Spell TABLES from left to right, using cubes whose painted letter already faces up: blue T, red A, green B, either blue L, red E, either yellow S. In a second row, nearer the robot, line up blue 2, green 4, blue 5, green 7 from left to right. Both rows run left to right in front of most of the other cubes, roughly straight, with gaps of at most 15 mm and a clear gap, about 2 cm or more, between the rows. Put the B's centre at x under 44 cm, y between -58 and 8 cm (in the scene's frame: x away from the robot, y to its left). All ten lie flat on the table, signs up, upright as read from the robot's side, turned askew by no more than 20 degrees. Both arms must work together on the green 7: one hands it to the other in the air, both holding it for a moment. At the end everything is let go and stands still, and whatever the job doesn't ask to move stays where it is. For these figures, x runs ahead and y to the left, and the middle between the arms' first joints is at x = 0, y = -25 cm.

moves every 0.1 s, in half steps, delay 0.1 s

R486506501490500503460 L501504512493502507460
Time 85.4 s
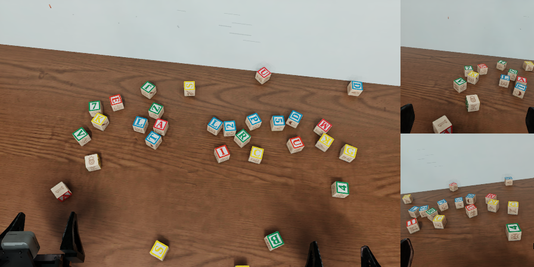C562 R566648272504508600600508495092 L437650286499508600600495502093

R472512503481500506460 L504508524485506512460
R464508502475502509478 L506508536480510518478
R472484501479510510500 L510492539484512522500
R474470503481516512500 L511472549489516525500
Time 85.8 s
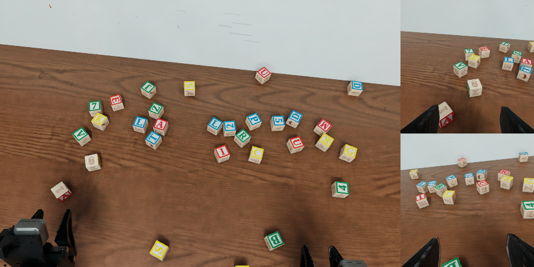C562 R558656272497525597600509501051 L437657290500523597600499500051

R473476507479520514500 L512466555491518527500
R467480507480520516500 L515470565491522527500
R463482510480522518500 L515472571491522527500
R457480512482522518500 L517474583491524525500
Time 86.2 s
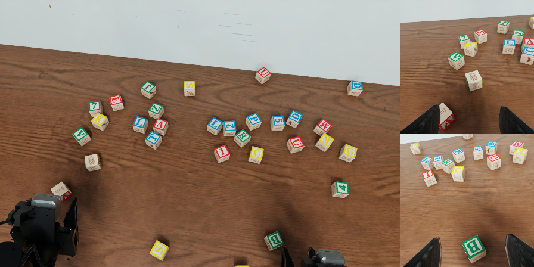C562 R549659272496544590599510499050 L439661297504537593599510491050

R451480515482522520500 L517476591493526525500
R469474515492520519500 L515466569502520518500
R465474516494518519500 L515468571504520518500
R453478515492516517500 L516472581500522516500
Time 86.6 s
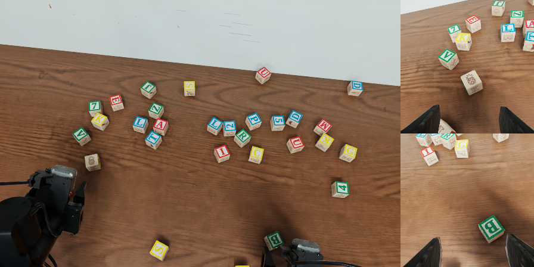C562 R542663272499558581599513492050 L440664307508549587597517481050

R450476517494514517500 L517474583500522516500
R448482517492514517500 L519476587499524514500
R445482516490514517500 L521484588497526514500
R438482518490512517500 L524488594495526515500
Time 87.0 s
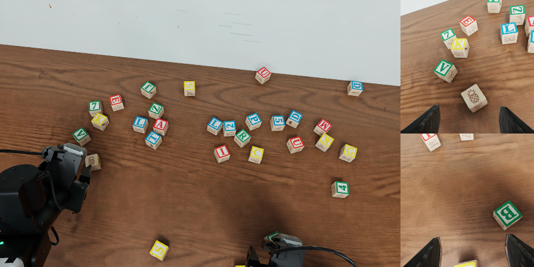C562 R535665272501567574598514487050 L441666318512556582593522471050

R434486519490512517500 L526488596497528514500
R431490517488510517500 L526486598497528514500
R425492516484510518500 L526488600497530514500
R441486512492508517500 L524482576501524510500
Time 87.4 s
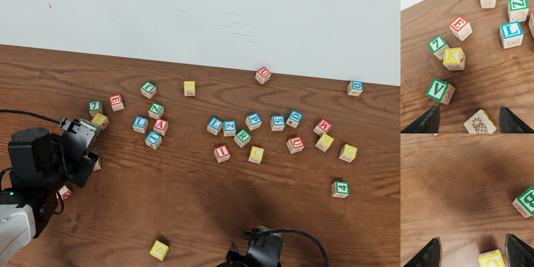C562 R526668273502575566597514481050 L443671331517565574588524459050

R437488513490508519500 L524482578503526510500
R433494511486508518500 L527484584499528508500
R421498514482508518500 L528488600497532510500
R437494511488506515500 L526484576503526508500
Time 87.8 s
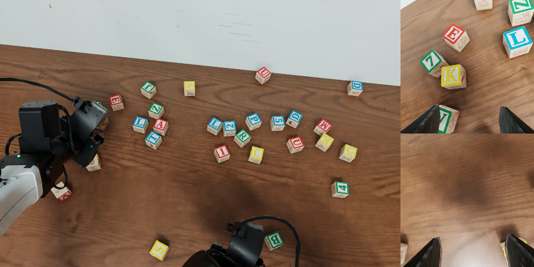C562 R519670274502581559596515477050 L444673342521571567582525449050

R433494511486506516500 L526478578503530508500
R423496510482506516500 L527480584497534506500
R421496512482506516500 L527478586501532506500
R417496511476508517500 L527480586503536506500
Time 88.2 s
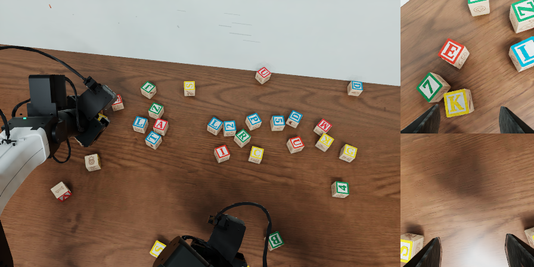C562 R510672274501587549595515473050 L446675353526577559574523437050

R410494509472508517500 L527482584499538506500
R401496512468510519500 L525486588499542506500
R404500508468510519500 L524490578500542504500
R426498506478508516500 L522488556506534501500
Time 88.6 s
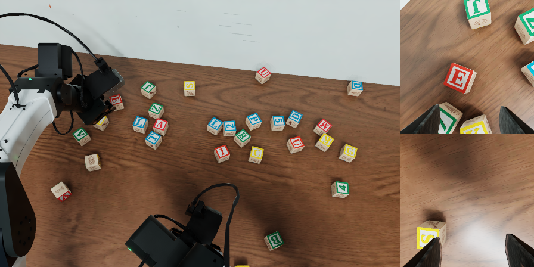C562 R499673275500594533593512466050 L448677363532583546563518424050

R436500505478508516500 L519488544510530499500
R444500504479508514500 L516488537506526497500
R444504506479508512500 L516490537506524497500
R456502506485506510500 L513494531508520497500
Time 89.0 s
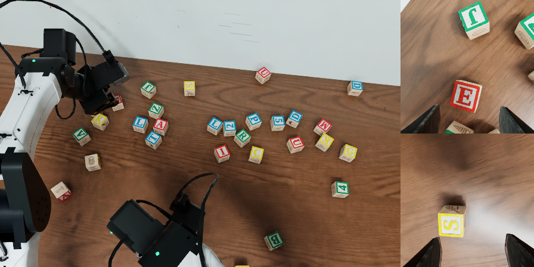C562 R491675275496598520592511462050 L450678368536585539552516416050

R462502506487506509500 L510494523508516497500
R469502507487506509500 L510492519506514497500
R471504509487506509500 L510492519506514497500
R473506511487506509500 L508494519506514495500
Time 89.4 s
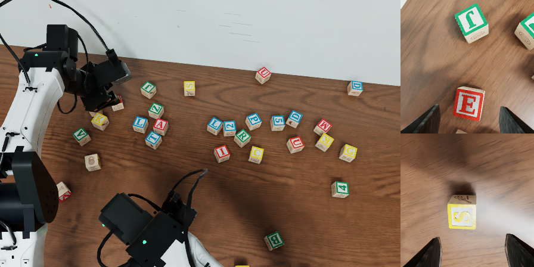C562 R487677274495599512591510460050 L451679370538585536547515413050

R475506513489506507500 L508496517506512495500
R475504513489506507500 L508496517508512495500
R479500514493506507500 L506492516508508495500
R483496514497504506500 L505490514508506495500
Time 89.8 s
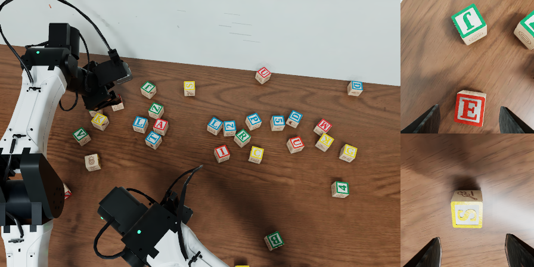C562 R485679274494600505591508458050 L451680371540586533543515411050

R487494513501504506500 L503488512508506495500
R487492513500504504500 L503488510508504495500
R489492513 L503488510506504495500
R488492515500504504500 L503490510506504495500
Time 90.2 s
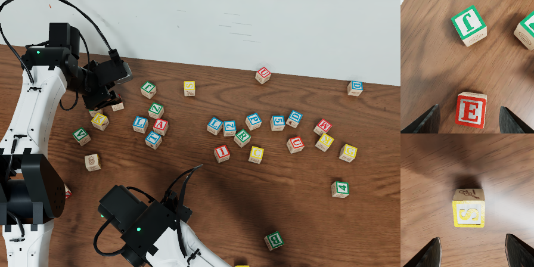C562 R485679274493600504590508458050 L452680371540585533542515411050

R491496513 L501490510506504497500
R497500506 L501496506
hold
hold
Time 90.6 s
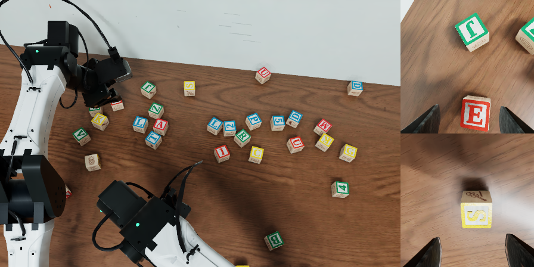C562 R484678275492600504590509456050 L452679372542584535541517410050

hold
hold
hold
hold
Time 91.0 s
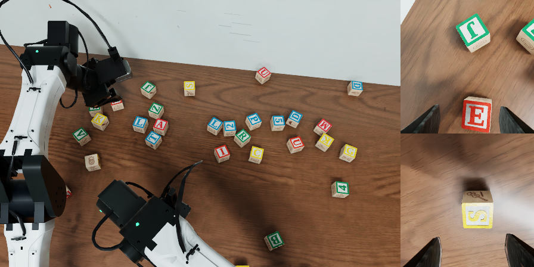C562 R483678275492600504589509456050 L452679373542584535540517410050

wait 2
R504520498497500494500 L496520498496498500500
R505538493493500491500 L494538497494498499500
R507542493493500491500 L494540497492498499500
R505538493493500493500 L495544494492498499500
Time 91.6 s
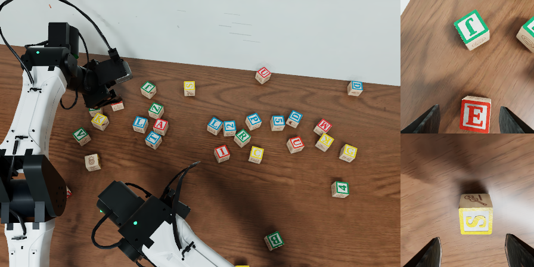C562 R484682275494600502590506456050 L452681372542584534541516410050

R504530496495500494500 L500542496492500499500
R504528496495500494500 L502532496
R502526496 L502530498
R500520498 L502520498498500500500
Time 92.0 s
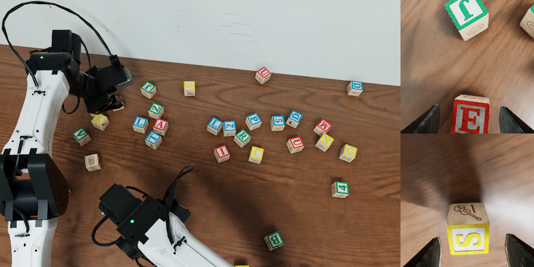C562 R485687274498600498590501456050 L451687372542585531541512410050

R498516500500500498500 L502524496
R500518498 L504526498
R500522500 L504530498
R498518500 L504534498
